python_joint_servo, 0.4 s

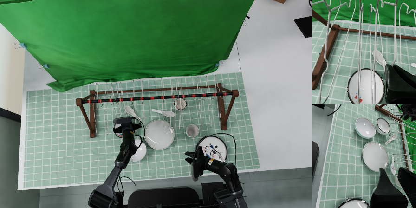R joints 13 58 -50 41 58 -104, 209 -119 250, 35 65 -67, 87 4 49, 25. L joints -28 93 -67 48 37 -67, 426 182 178, 72 10 -69, 14 -99 -1, 2. Camera 165 41 1524, 24 -2 -97, -7 -100 0
right.servo_j([0.232, 1.008, -0.870, 0.716, 1.005, -1.816])
right.gripper.move(0.025)
left.servo_j([-0.489, 1.619, -1.175, 0.832, 0.642, -1.176])
left.gripper.move(0.002)

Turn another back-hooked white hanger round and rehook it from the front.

right.gripper.move(0.026)
left.servo_j([-0.485, 1.674, -1.321, 0.722, 0.749, -1.031])
left.gripper.move(0.000)
